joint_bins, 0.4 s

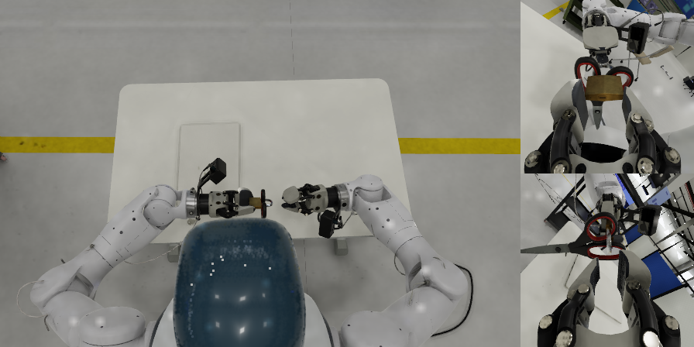R joints -44 -41 22 -74 -102 -14 -77, 370 -99 223, -16 98 12, 62 1 79, 21. L joints 61 -47 -40 -98 -1 -39 -29, 359 -3 228, 6 -100 -6, -80 -8 60, 44. Camera 29 -18 1306, 36 -1 -93, 2 -100 2

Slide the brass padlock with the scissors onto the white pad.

131 135 127 151 126 132 99 76 134 170 114 87 136 180 129 0
